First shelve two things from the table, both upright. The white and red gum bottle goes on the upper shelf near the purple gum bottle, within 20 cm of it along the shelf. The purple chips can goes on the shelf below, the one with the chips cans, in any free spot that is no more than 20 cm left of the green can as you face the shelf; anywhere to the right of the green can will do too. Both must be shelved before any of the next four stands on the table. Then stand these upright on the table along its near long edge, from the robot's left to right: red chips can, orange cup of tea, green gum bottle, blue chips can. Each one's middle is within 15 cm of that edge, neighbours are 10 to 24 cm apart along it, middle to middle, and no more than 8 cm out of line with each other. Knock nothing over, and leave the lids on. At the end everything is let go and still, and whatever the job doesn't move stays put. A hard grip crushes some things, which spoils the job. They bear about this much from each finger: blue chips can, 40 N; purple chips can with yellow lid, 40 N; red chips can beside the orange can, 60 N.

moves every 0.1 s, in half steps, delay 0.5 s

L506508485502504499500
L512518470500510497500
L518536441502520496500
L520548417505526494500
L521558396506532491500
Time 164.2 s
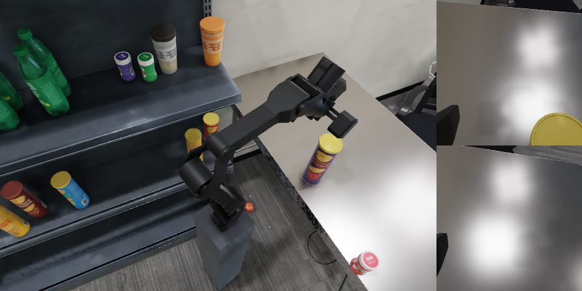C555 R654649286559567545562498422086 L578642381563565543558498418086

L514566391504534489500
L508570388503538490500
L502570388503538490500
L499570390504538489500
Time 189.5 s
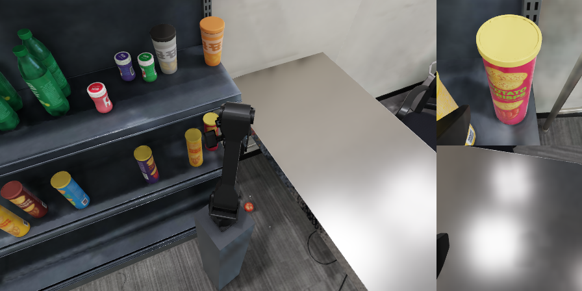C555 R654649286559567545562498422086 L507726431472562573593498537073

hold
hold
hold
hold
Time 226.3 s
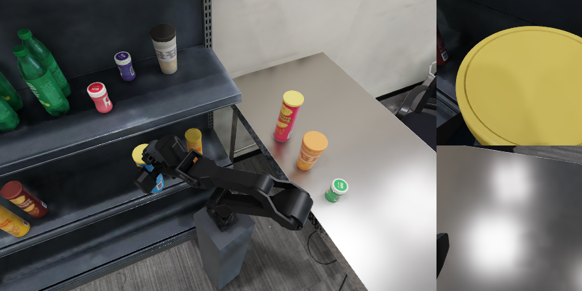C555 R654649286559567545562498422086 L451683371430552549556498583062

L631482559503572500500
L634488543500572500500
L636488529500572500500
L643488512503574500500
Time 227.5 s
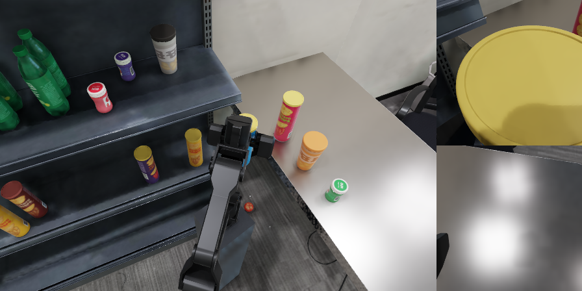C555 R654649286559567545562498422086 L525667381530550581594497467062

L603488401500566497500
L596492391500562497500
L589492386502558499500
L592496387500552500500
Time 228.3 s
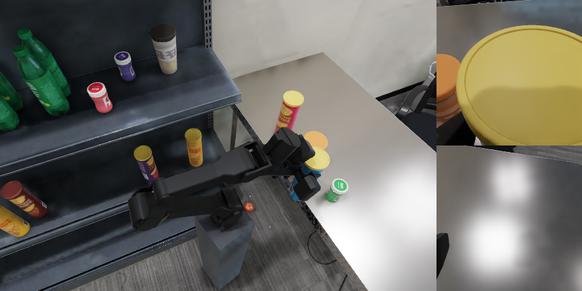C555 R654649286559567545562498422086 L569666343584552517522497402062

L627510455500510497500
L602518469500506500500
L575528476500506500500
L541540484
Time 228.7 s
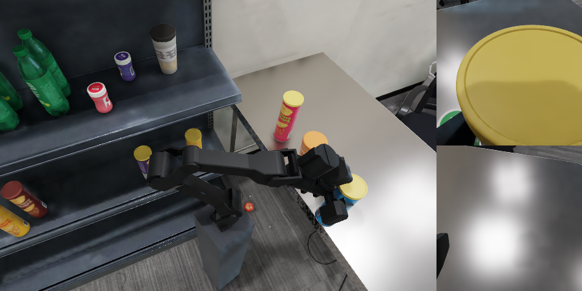C555 R654649286559567545562498422086 L586666328585552497499497400062

L520548493
L506540498
L503528500
L502512499
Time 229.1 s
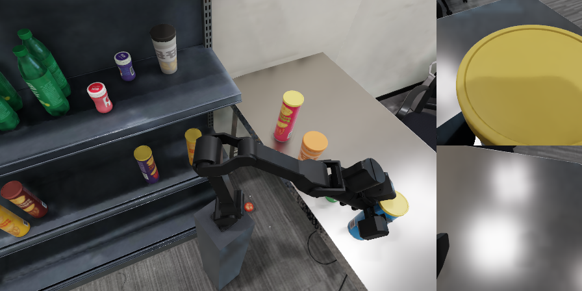C555 R654649286559567545562498422086 L610671319585553491491497400062

L500504500
L497504500
L497504500
L499506498
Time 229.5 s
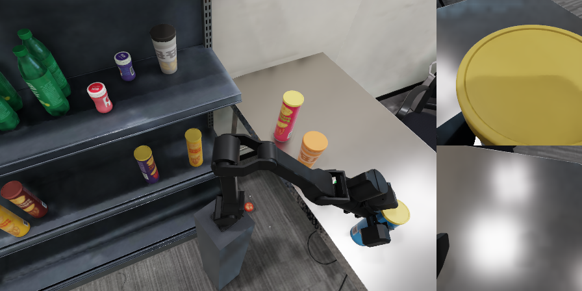C555 R654649286559567545562498422086 L612678318585552490490497401062

L499506498
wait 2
L500502500500500500524
L500502500498500501524
L482490503500500500514
L468476504
L435458507
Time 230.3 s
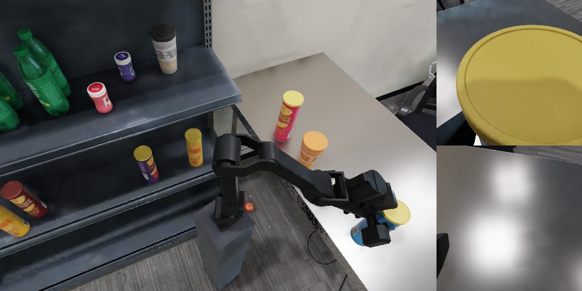C555 R654649286559567545562498422086 L613678318586551490490498401062

L410446508
L408428508
L416416509
L442426507
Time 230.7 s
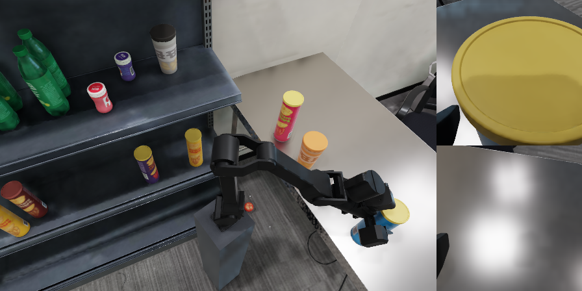C555 R654649286559567545562498422086 L609678319585552490490497401086

L462448506
L484474502
L496490501
hold
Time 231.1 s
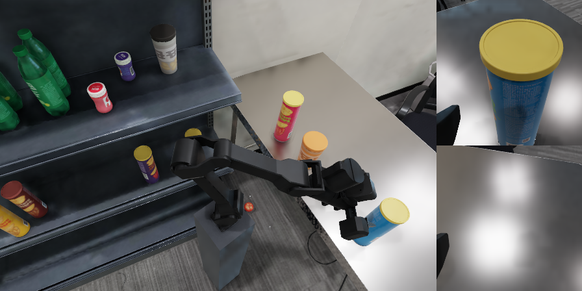C555 R654649286559567545562498422086 L594667320585552490490497401086

hold
hold
hold
hold
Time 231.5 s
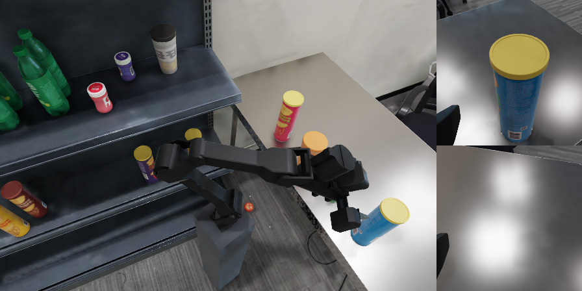C555 R654649286559567545562498422086 L587658321585552490490498401086

hold
hold
hold
hold
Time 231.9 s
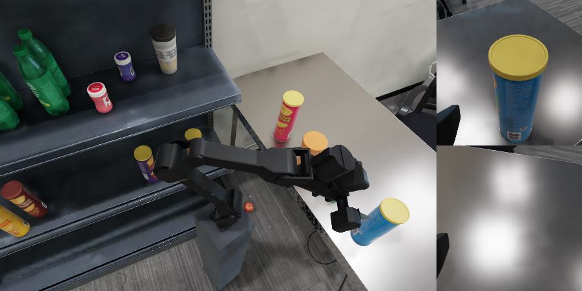C555 R654649286559567545562498422086 L587658321585551490490498401086

hold
hold
hold
hold
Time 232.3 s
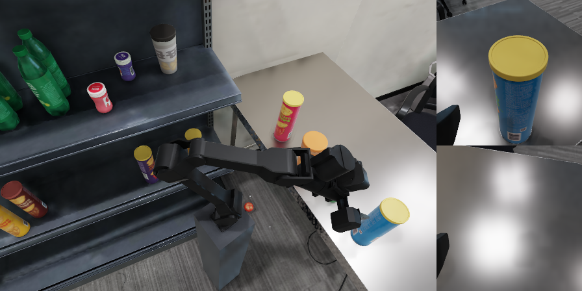C555 R654649286559567545562498422086 L587658321585551490490498401086

done
